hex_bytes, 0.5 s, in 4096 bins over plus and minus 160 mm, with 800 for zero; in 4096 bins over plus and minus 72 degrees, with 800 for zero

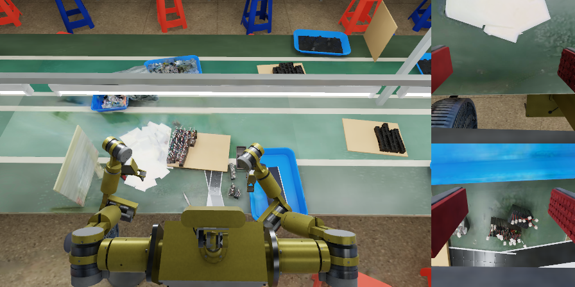R 169 1257 561, 0 100 1, -2 1 -100, 69. L -422 1224 572, 1 100 2, 100 -1 -4, 83. Camera 1369, 0 84 54, 100 0 0

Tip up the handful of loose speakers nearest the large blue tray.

5378298A68067FD9A2407800800800800800800000
